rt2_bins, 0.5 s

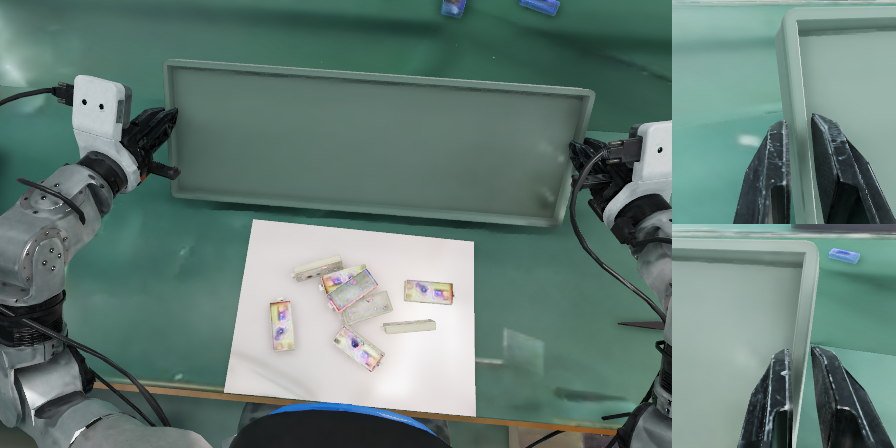R 388 -236 123, 86 30 -41, 27 -96 -12, 10. L 374 249 124, 87 -25 -42, -22 -97 11, 10. Camera 100 17 637, 30 3 -95, 11 -99 0

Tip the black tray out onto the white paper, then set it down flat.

0 130 128 109 126 179 128 255 130 129 110 127 178 128 255
